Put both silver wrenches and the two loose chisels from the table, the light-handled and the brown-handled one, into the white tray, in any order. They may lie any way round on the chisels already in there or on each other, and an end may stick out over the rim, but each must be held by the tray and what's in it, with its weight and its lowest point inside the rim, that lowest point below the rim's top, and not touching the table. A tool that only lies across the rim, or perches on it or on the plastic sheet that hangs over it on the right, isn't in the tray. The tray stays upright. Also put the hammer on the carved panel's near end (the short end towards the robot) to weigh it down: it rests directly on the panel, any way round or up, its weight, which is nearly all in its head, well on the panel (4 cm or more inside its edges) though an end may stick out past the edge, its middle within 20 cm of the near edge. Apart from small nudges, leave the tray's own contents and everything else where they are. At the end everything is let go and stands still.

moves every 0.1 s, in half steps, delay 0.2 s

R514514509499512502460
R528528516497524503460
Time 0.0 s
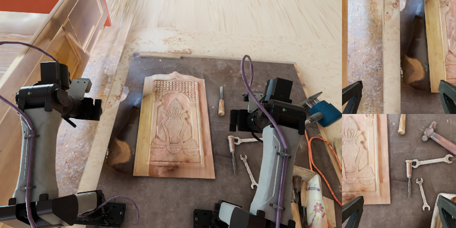C556 R570646340502588548600500496090 L433645348503588547600499494090

R538542524495534505479
R548548528493540506500
R550546531495542505500
R550546531497542505500
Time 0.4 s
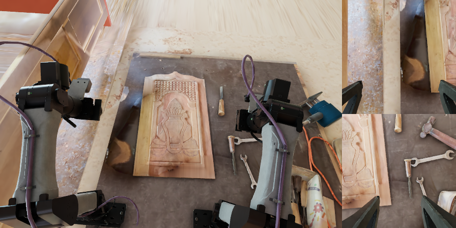C556 R572650341504589545599502488050 L433645348503588547600499494090

R548546528499544504500
R548548528497544505500
R546548528497544503500
R548550528497544503500
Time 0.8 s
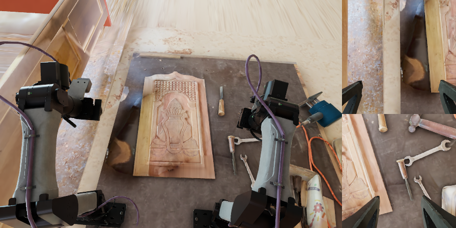C556 R578658345509591540595504469050 L433645348503588547600499494090

R547552524497546503500
R546552522497546503500
R546552522497546503500
R544554521497546503500
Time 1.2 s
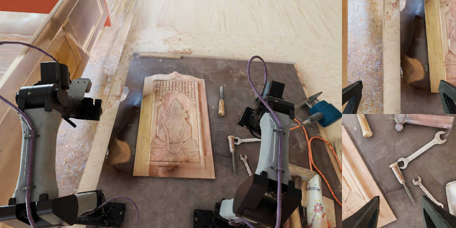C556 R585667349515593533585505448050 L433645348503588547600499494090

R543556519497546503500
R543556519497546503500
R543556519497546503500
R543558517495546503500
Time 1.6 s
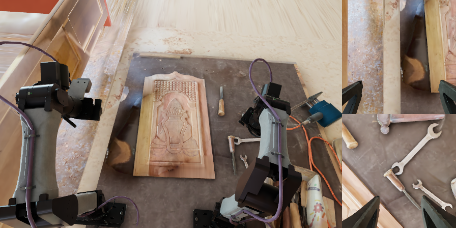C556 R590676353519594527573505432050 L433645348503588547600499494090

R542558515495546503500
R541558515495546503500
R541554517496546501500
R541550517496546501500
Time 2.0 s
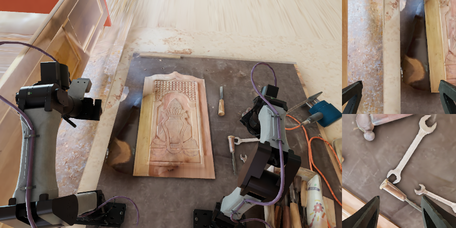C556 R594685355520596520560504420050 L433645348503588547600499494090

R544546521498546500500
R546544522498546500500
R543542519498544499500
R539538516498540499500
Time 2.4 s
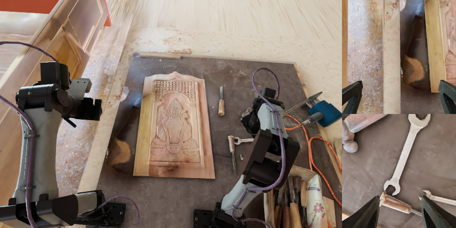C556 R599696358520597511540502408050 L433645348503588547600499494090

R531530511498534499500
R526516506498524499500
R524512505497520497500
R521512503497518497500
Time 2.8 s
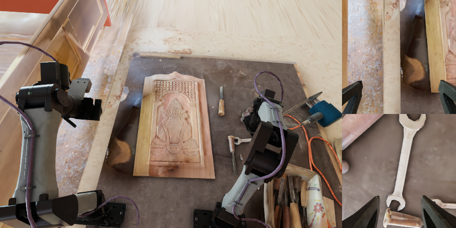C556 R602702360520598507526501403050 L433645348503588547600499494090

R521514503495518497500
R521516501496518499500
R522516499496516499500
R522516497494516499500
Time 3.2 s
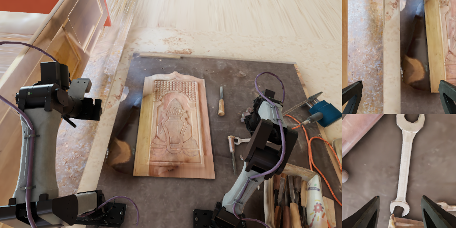C556 R604704361521598505518501402050 L433645348503588547600499494090

R518514498494514499500
R514508499495510497500
R511504493495508497500
R510500491495506497500
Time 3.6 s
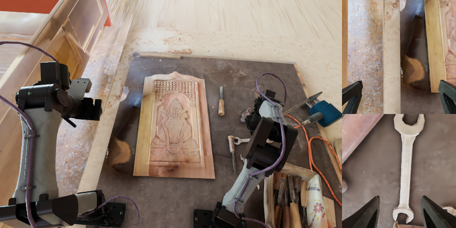C556 R605706362520598504514501401050 L433645348503588547600499494090

R510500491495504497500
R510500491495504497500
R508500492495504497500
R507502494
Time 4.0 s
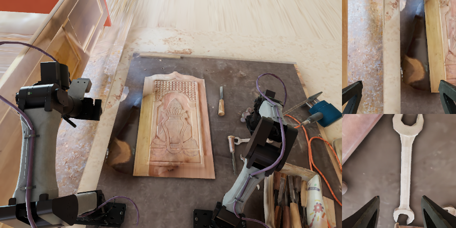C556 R606707362521598503512501401050 L433645348503588547600499494090

R503502495
R501502496
hold
hold
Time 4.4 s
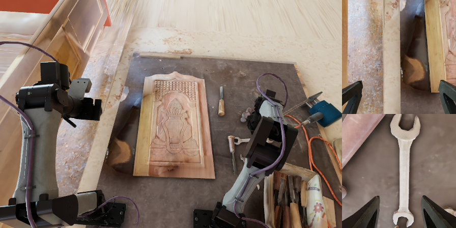C556 R607707362522598502510499401050 L433645348503588547600499494090

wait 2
R500504500
R501510496
R503514493
R502516491
R501520487499500502500
R501522485
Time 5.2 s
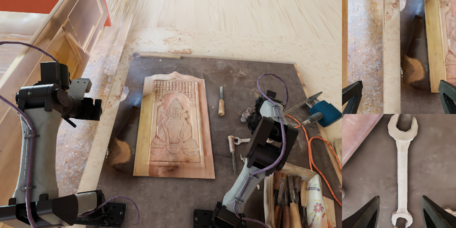C556 R607707361522598501510499400050 L433645348503588547600499494090

R501526485
R497522488
R496522493
R497524497
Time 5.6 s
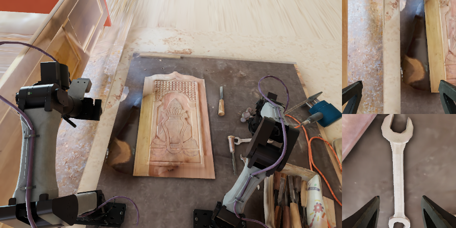C556 R608709360522598500508498400050 L433645348503588547600499494090

R497524495
R497528495
R497528495
R497526495
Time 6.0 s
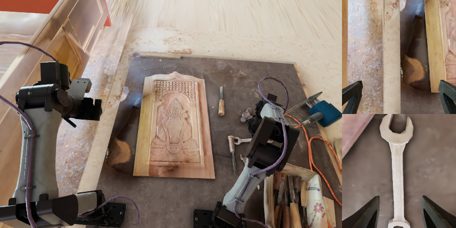C556 R609710360522598501508499400050 L433645348503588547600499494090

R497528495
R497528495
R497526495
R497528495
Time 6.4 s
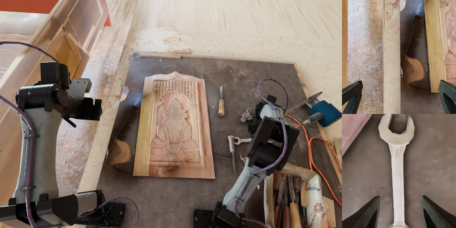C556 R609712360522597501508499400050 L433645348503588547600499494090

R497530495
R496528493
R496528493
R497528495
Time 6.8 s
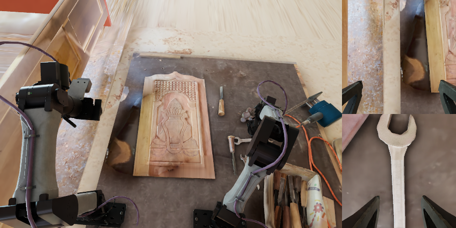C556 R610715360522598501508499400050 L433645348503588547600499494090

R495526495
R495528495
R492528494
R492528494
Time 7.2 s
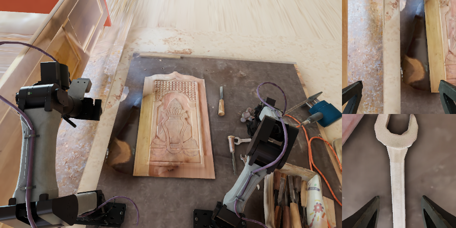C556 R610717360522597501508499400050 L433645348503588547600499494090

R492530494
R500500500500500500500
hold
hold
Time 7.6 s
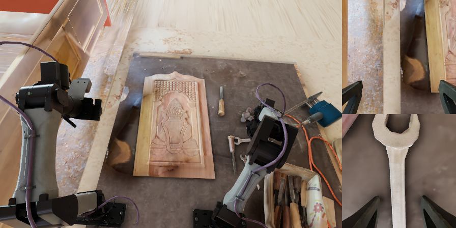C556 R610718360522597501508499400050 L433645348503588547600499494090

hold
R500500502500500500460
R500500502500500500460
R500500502500500500469
R500500500500500500476
R500500500500500500476
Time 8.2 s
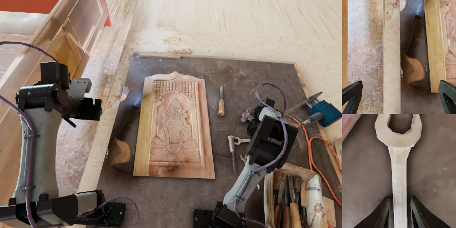C556 R610718360522597501508499400024 L433645348503588547600499494090

R500500500500500500476
R500452500
R500402500
R502388491502490500490
R504388481502482500490
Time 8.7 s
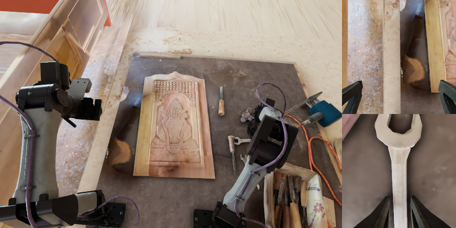C556 R610717360522598499508498400024 L433645348503588547600499494090

R502398467502476501490
R501406463500472502490
R503416458503468503490
R502422456503464503490
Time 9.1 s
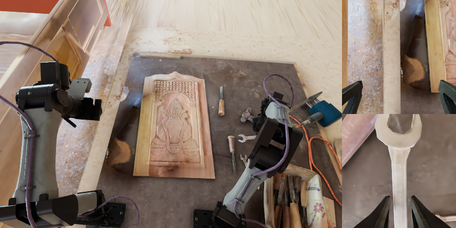C556 R612705357522598500514496401024 L433645348503588547600499494090

R503426452505464503490
R500434449503464503490
R495446442501462506490
R494456440501462506490
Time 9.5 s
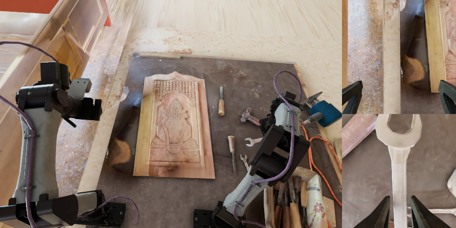C556 R615694349521598502528496404024 L433645348503588547600499494090

R496460437501462506490
R496460439501462506490
R498462441503462505490
R496466439503460505490
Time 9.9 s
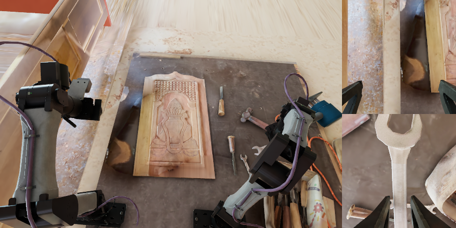C556 R617690340518598502540494408024 L433645348503588547600499494090

R496470437503460505490
R494472440505460505490
R495474442505460505490
R495478442505460505490
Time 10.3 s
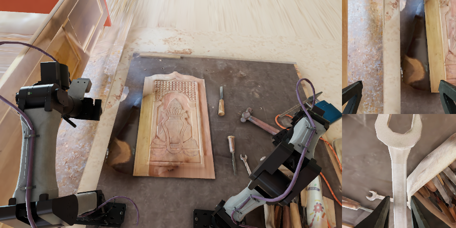C556 R620687328515599503554494416024 L433645348503588547600499494090

R496480441505458505490
R495482442505458505490
R495484444507458503490
R493486446507458503490
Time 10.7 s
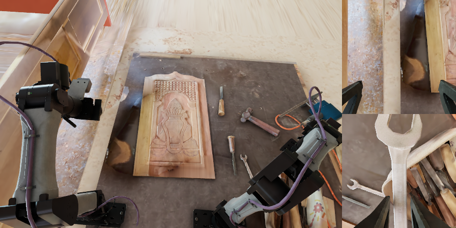C556 R623685319513599503564494423024 L433645348503588547600499494090

R493488446507458503490
R496488448507458504490
R494492448507458504490
R494496448507458504490
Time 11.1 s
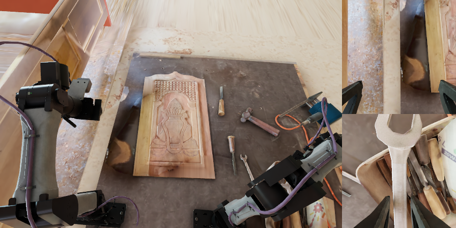C556 R625685308510599503575494434024 L433645348503588547600499494090

R492498450507458503490
R493498452509458502490
R491522463509454502490
R490546476509452502490
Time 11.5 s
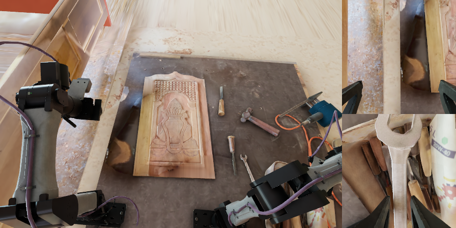C556 R628686297507600503584496445024 L433645348503588547600499494090

R488542495509460502490
R495544503510462500490
R502546508510464500490
R501556504509468502490
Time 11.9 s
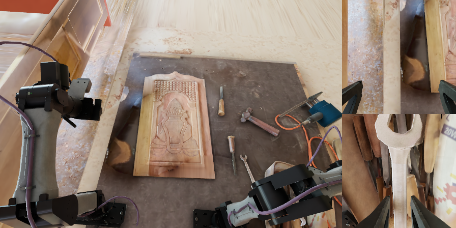C556 R627693290503600503593498462024 L433645348503588547600499494090

R497542507509476502490
R496532509510484500490
R496526511510488498490
R495528512510492500490
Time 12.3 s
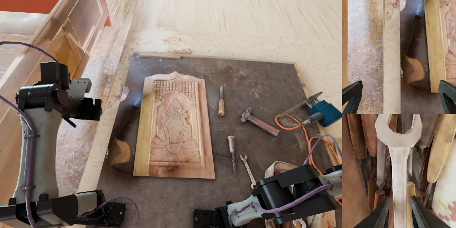C556 R628700289503600503596498473024 L433645348503588547600499494090

R492528510511494502490
R494524510511496502490
R492522510511496502490
R493522512511496502490
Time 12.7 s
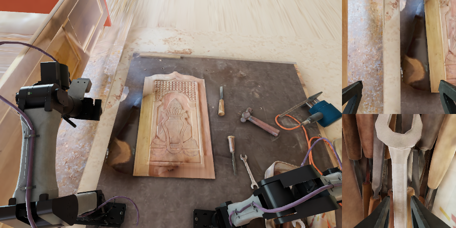C556 R628703288503600503597498475024 L433645348503588547600499494090

R489522513511496502490
R489518513509496502490
R489512513509496502490
R484510512509496504490
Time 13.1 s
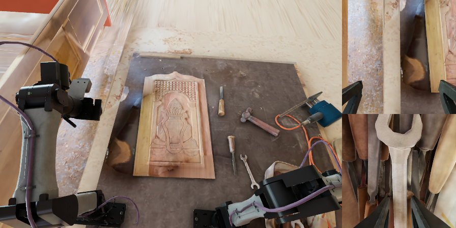C556 R629706288504600504597497475024 L433645348503588547600499494090

R482510512510496506490
R482510512510496506490
R482510512510496506490
R482510512510496506490
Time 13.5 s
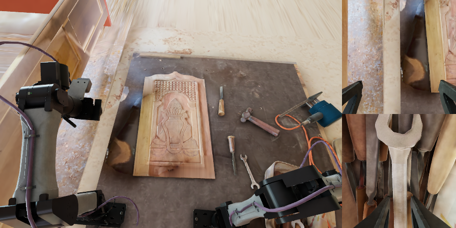C556 R629706288505600504597496475024 L433645348503588547600499494090

R484508510507498504490
R484508510507498504490
R486508510508500506490
R486506510506500507490
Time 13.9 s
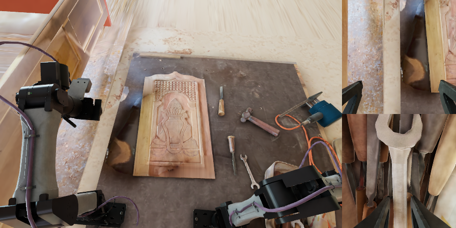C556 R629706288506600505597496476024 L433645348503588547600499494090

R486506510506500507490
R495504505503500503514
R502502501500500500509
R504452501500500500508
R508398498
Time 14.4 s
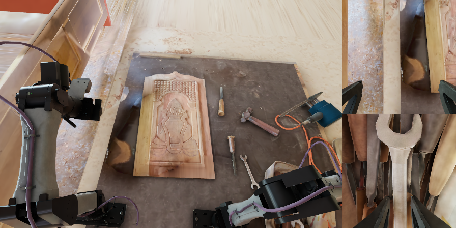C556 R629707289504600506597497476035 L433645348503588547600499494090

R493368516493492497500
R473360535489486496500
R443392546485482499509
R429420549481484505509
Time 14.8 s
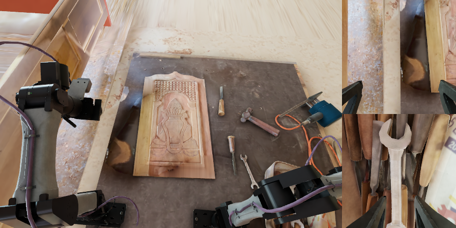C556 R630696291505600506597496478033 L433645348503588547600499494090

R436442535480490503505
R445454538481492498500
R448460543482492494500
R453462544484494492500
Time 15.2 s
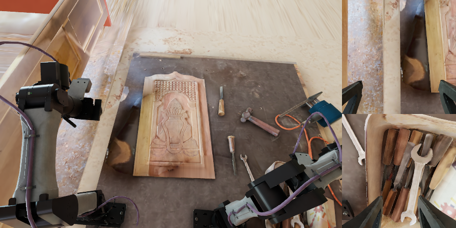C556 R619686302500600501600500492042 L433645348503588547600499494090

R455472545486494491500
R458482547485494489500
R461488544487494489500
R463504546486494491500
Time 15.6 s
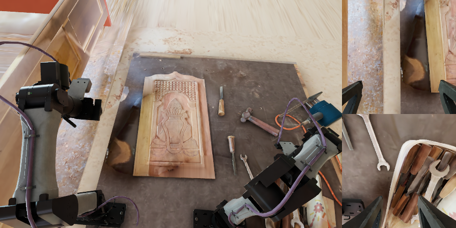C556 R610685312499600495600501501042 L433645348503588547600499494090

R465520543484494492500
R468530538484494492500
R472544537486492491500
R479548534488492491500
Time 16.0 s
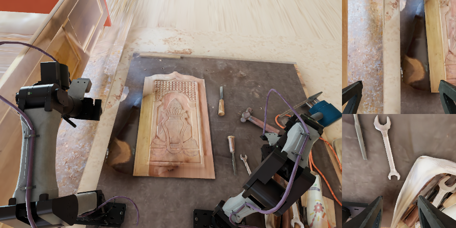C556 R602688320499600491600501508042 L433645348503588547600499494090

R487550532488492491500
R497532523491496488500
R504528518493496487500
R507524513495496487500
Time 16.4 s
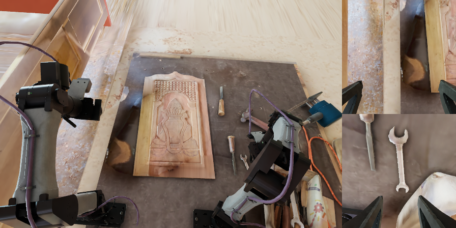C556 R596697325498599485599504514042 L433645348503588547600499494090

R507528511493496489500
R506526507493496489500
R508518506495496489500
R508514506495496489500
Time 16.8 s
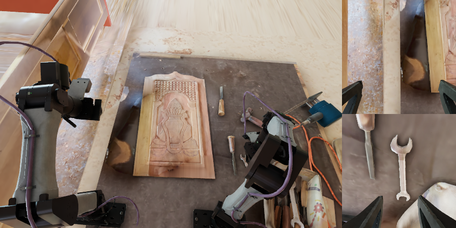C556 R595703328499598482599504516042 L433645348503588547600499494090

R508512506495496489500
R508512506493496489500
R507512504494496491500
R509508502494496491500
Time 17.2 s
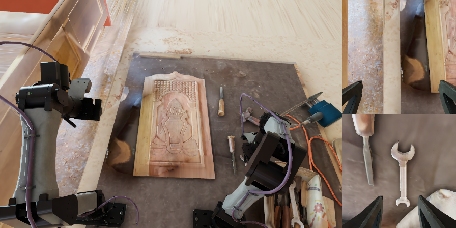C556 R594705328500598482598503518042 L433645348503588547600499494090

R510502500496498491500
R508498500496498491500
R508496500496498491500
R508496498496498491500
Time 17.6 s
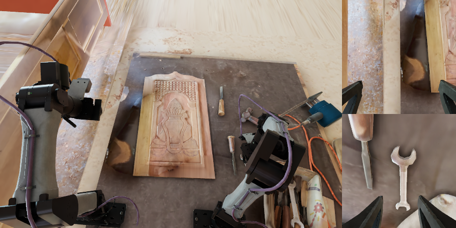C556 R594707329500598481598504519042 L433645348503588547600499494090

R510496498496498491500
R508496498496498491500
R506496499497500495500
R504496499
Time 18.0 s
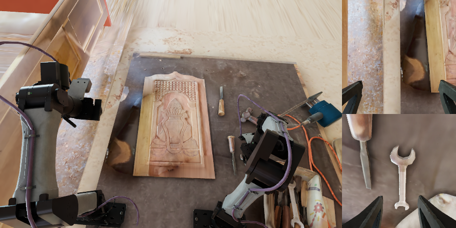C556 R594707329502598480598502520042 L433645348503588547600499494090

R504496499
R502498501
hold
hold
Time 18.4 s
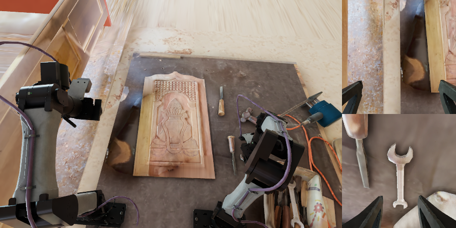C556 R595707329504598479598500520042 L433645348503588547600499494090

R500496502
R500496502
hold
hold
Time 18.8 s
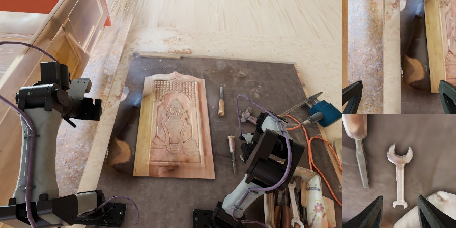C556 R595707329504598479598500520042 L433645348503588547600499494090

hold
R501504498
R503508493
R504512491
R505516488
R505518486
R505520485
R503522485
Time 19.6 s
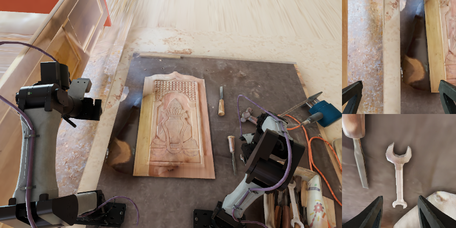C556 R595708328504598479598500519042 L433645348503588547600499494090

R505522485
R507522484
R507518488
R505518488
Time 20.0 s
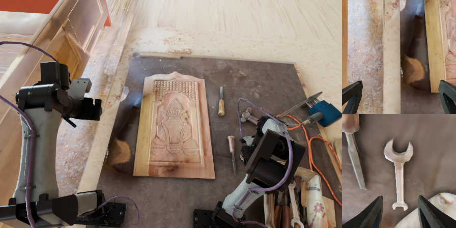C556 R596710327504598479598501519042 L433645348503588547600499494090

R505520486
R507522484501498498500
R507522484
R507518486
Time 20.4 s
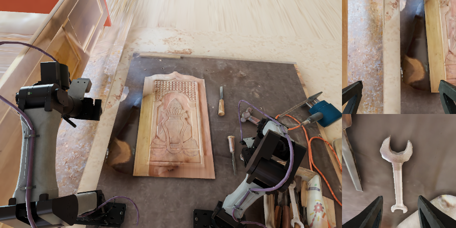C556 R596712325503598479598501519042 L433645348503588547600499494090

R508518490
R506520490
R506520490
R504522491
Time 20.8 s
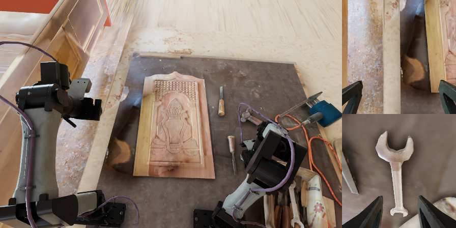C556 R597714324504598479598500518042 L433645348503588547600499494090

R504524489
R504526489
R502528489
R502528491
